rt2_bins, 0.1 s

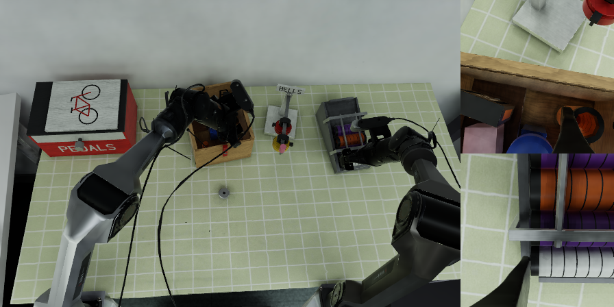R 361 -415 61, 28 3 -96, 14 -99 1, 100. L 435 -78 114, 19 -50 -85, -93 -36 0, 36. Camera -1 -7 909, 41 -6 -91, -5 -100 4

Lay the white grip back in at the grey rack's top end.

0 128 128 128 128 128 128 1 128 128 132 128 128 128 167
